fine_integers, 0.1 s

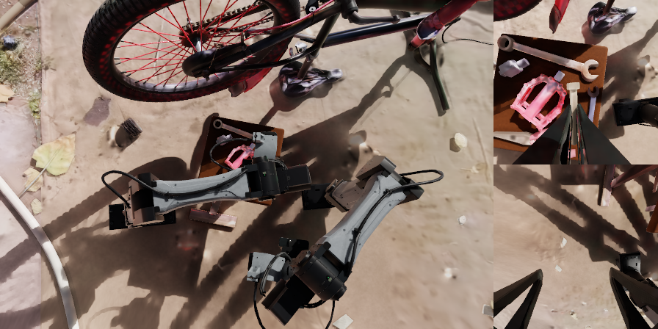R -181 -100 348, -13 14 -98, 96 -21 -16, 97. L 99 -75 285, 44 -4 -90, -13 -99 -2, 9. Camera -46 -21 1158, 16 -2 -99, -10 -100 0
-18135,-9992,34831,-23108,-18370,211,9736,9872,-7451,28523,30417,-2065,7098,943

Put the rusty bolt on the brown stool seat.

-18138,-9982,34821,-23094,-18363,207,9819,9964,-8175,27679,30220,-1923,7450,0
